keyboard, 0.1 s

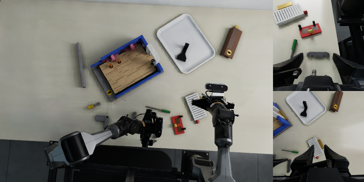R 304 1159 133, 3 92 40, 100 0 -10, 34. L 84 1283 6, 52 85 -7, -12 0 -99, 97. Camera 1315, 0 99 14, 100 0 0

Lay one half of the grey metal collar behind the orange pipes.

L> d1 f3
